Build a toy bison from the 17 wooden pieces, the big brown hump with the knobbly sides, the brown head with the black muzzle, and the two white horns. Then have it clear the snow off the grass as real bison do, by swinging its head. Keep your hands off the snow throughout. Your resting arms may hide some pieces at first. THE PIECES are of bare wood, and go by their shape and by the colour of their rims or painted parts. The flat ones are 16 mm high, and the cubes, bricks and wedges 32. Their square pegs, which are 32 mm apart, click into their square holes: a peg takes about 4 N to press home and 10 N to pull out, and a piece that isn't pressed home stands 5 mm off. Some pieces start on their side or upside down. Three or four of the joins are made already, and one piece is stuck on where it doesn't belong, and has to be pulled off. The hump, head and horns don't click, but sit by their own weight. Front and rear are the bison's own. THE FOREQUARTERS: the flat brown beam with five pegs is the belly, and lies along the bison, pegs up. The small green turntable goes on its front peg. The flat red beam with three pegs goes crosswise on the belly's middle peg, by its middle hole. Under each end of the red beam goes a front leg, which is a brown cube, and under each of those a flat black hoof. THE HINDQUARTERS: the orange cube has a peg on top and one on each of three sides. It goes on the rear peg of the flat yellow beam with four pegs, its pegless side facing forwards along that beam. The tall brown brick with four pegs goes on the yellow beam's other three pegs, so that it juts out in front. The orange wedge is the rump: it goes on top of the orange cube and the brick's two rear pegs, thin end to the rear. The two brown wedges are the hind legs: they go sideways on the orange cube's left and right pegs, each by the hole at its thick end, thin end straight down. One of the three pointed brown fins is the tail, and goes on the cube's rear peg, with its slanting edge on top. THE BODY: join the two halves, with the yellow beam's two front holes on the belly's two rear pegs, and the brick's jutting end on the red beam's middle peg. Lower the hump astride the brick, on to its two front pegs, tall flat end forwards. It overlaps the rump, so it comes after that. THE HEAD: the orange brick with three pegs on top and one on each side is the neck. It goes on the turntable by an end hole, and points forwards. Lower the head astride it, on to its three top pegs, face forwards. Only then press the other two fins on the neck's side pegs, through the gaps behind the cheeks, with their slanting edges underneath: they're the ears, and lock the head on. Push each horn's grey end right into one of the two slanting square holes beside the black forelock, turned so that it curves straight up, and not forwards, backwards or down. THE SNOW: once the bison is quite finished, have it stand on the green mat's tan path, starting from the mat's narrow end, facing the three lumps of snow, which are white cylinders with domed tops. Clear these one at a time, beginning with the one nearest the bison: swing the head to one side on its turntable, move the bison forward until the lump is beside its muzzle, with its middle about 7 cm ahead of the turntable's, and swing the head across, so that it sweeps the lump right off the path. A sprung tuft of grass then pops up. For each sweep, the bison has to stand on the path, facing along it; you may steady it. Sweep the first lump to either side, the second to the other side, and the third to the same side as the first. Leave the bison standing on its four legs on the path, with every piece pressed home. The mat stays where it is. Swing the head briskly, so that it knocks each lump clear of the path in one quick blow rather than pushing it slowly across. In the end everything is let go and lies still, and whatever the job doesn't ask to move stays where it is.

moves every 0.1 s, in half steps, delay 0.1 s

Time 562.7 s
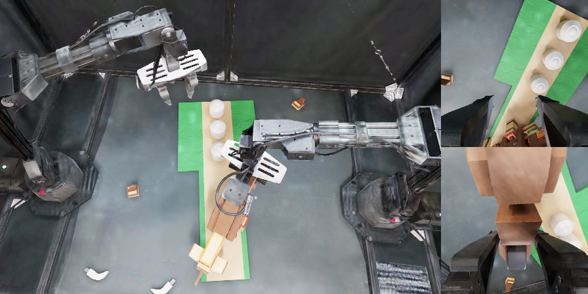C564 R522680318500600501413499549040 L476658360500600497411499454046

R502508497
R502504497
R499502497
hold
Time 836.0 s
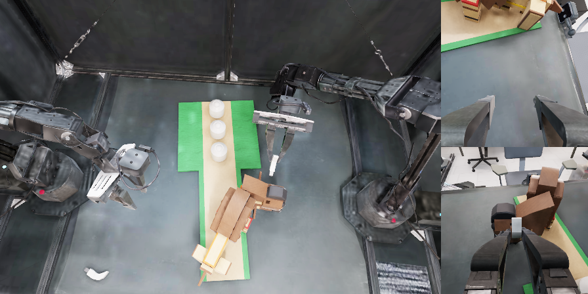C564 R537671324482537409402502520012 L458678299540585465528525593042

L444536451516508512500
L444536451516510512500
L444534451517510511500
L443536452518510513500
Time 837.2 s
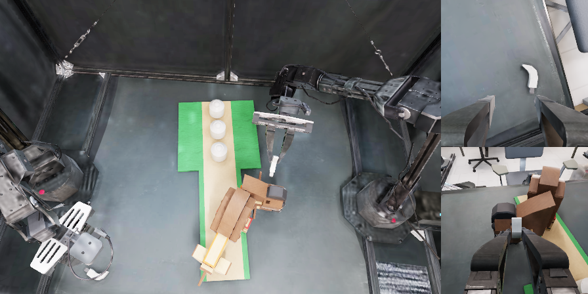C564 R537672324483537409402502519012 L428690270514598484539509592042

L471530468519510512500
L479530477519510514500
L481532481524512518500
L486530484521512515500
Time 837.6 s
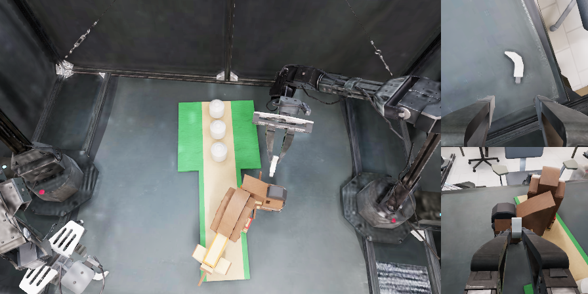C564 R537672324483537409402502519012 L422694264504600495545503589042

L493530493514508508500
L499530497508502503500
L502532501
L503530502
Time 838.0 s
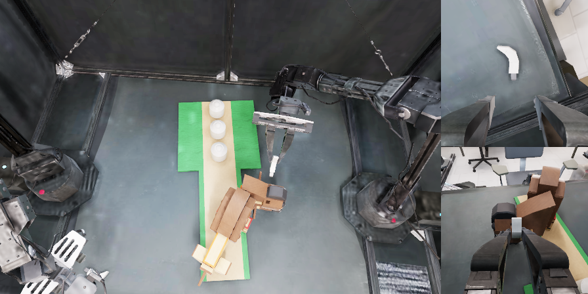C564 R537672324483537409402502519012 L421697262499600501548500588042

L501530506
L500532507
L498534511506502501500
L498530511506502501500
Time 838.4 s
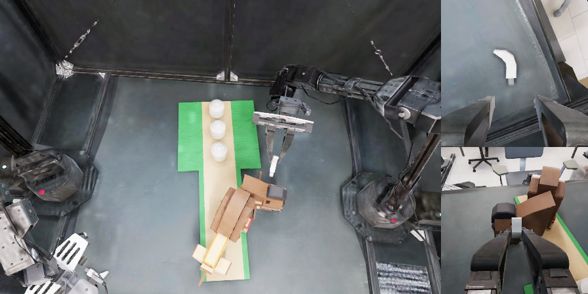C564 R537672324483537409402502519012 L421700260499600500548500588042

L500524512
L499520513
L499518513
L500518512
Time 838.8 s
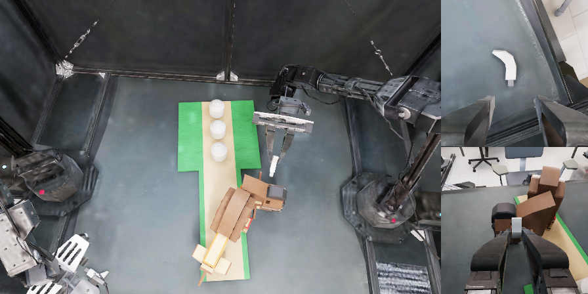C564 R537672324483537409402502519012 L421701260499600501548500587042

L500518512
L500518512
L500516512
L499516513
L500516512
L500516512
L499516513
L500514512
L500516512
L500516512
L500516512
L499516513
L500516512
L499512509
L500508507
L500508507
L501508503
L502506501
L503508502
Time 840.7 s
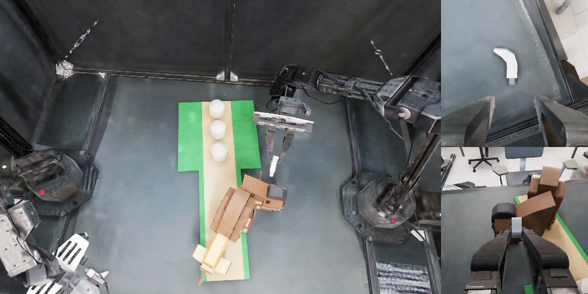C564 R537672324483537409402502519012 L420701261498600502548500587042

L502508504
L502510504
L502510504
L502510504
L502510504
L502510504
L502510504
L502510504
L503510502
L502510504
L502510504
R500506496 L502510504
R500510493 L502510504
R501514491 L502510504
R502516489 L502510504
R500518488 L503510502
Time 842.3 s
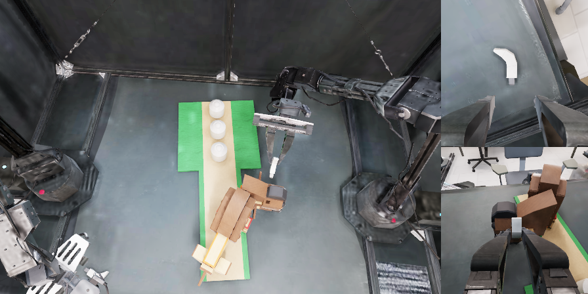C564 R537673324482537409402502520012 L420701261498600502548500587042

R500518488 L502510504
R499514490 L502510504
R500510493 L503508502
R500506496 L502510504
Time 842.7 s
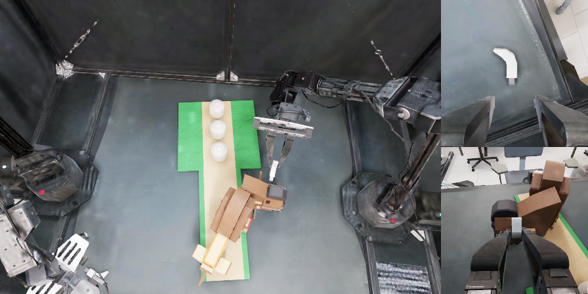C564 R538675322482537409402502520012 L420701261498600502548500587042

R500504496 L502510504
R499504497 L502510504
R499504497 L502510504
R499504497 L502510504
R499504497 L502510504
R498502496 L502510504
R499502497 L502508504
L501506503
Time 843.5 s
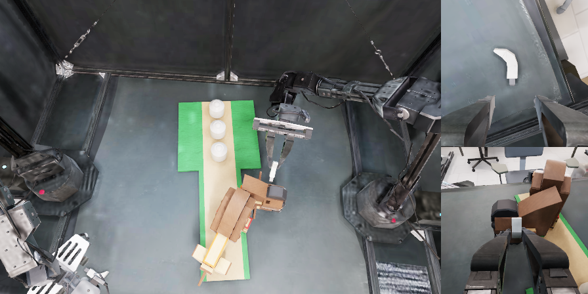C564 R538676322482537409402502520012 L421702261498600502549499587042

L501504503
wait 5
R499508497
R500512493501498503490
R500512493
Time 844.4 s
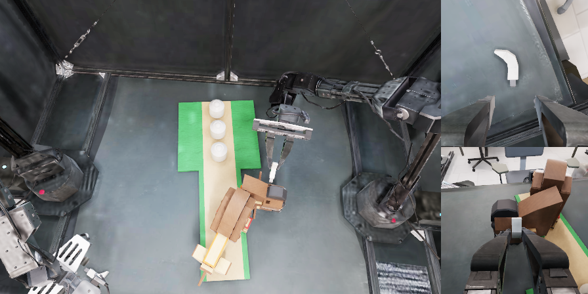C564 R538676322483537409402502520012 L421702261498600503549498587042

R499506497
hold
R500504496
R500506493
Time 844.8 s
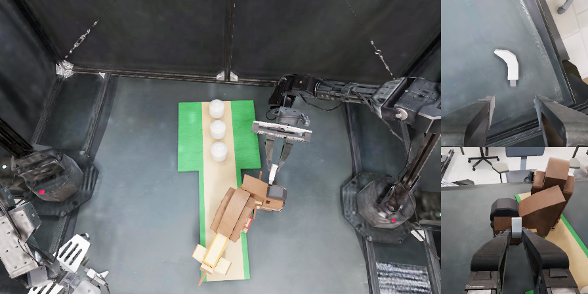C564 R537677321483537409402501519012 L421702261498600503549498587042

R499506490
R498506492
R499502494
hold
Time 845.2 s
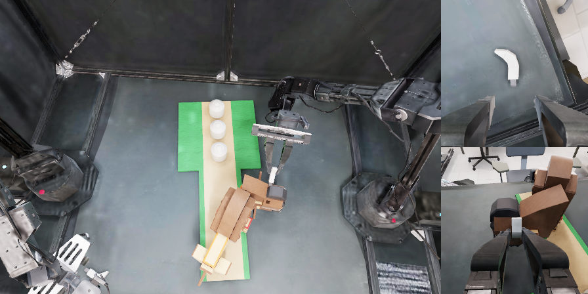C564 R537679319483537409402501519012 L421702261498600503549498587042

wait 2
R498502496
R497504493
R498506492
R498506492
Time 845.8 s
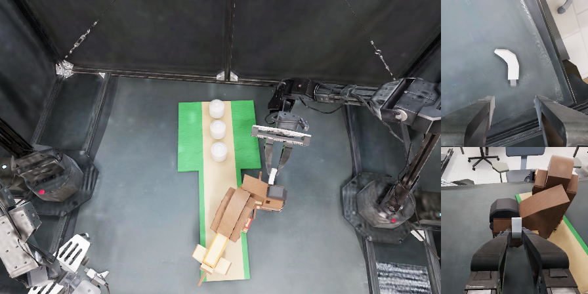C564 R537679319483537409402501519012 L421702261498600503549498587042

R499504490
R499504490499498497490
R500502493
R500502496
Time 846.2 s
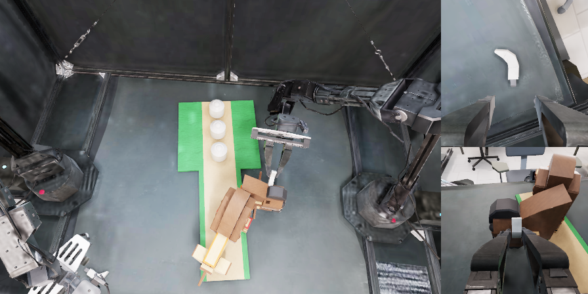C564 R537680318483537409402501519012 L421702261498600503549498587042

R499500497
R499498502500502500490
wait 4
R498502499
R499502494
R498504492500498500490
R499504490
R499504490
R499504490
R499502494
R498500496
hold
R499502497
R498502496
R498502496
R499502497
R499502497
R498502496
R498502496
R498502496
R498502496
R498502496
R498502496
R498502496
R498500499
hold
R498500499500500500517
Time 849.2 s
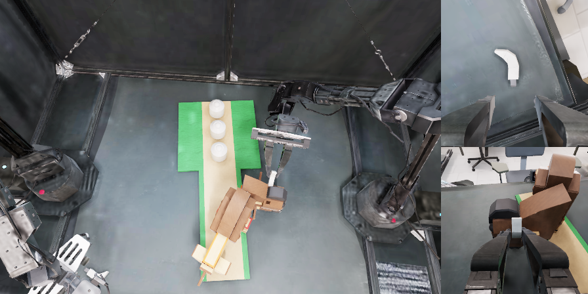C564 R537680317483536408402502519012 L421702261498600503549498587042

R500500500500500500517
R500500500500500500514
R500498507
R503498511
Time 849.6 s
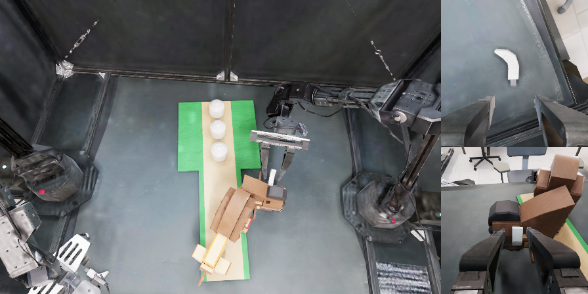C564 R537680316484537408402502518027 L421702261498600503549498587042

R501498510
R503498511
R508488536
R513476562
R514468575501510498500
R514468575501518494500
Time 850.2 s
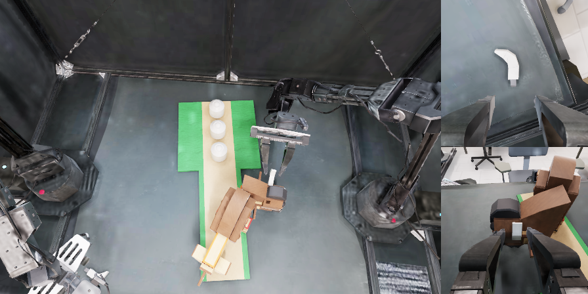C564 R537678320485537408401501517028 L421702261498600503549498587042

R510466551504530490494
R509464531507538488494
R509460513509544489492
R510464504509546489495
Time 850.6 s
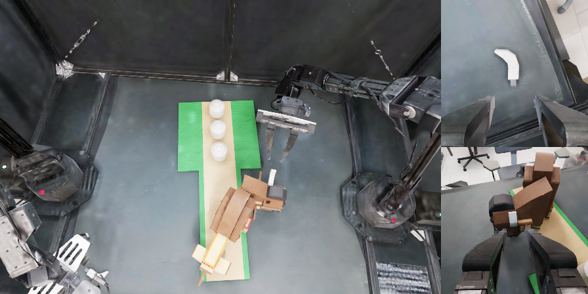C564 R538674327473541413406508532022 L421702261498600503549498587042

R511466493509548489492
R512468489510548487494
R513470480508546486493
R511474474507546488500
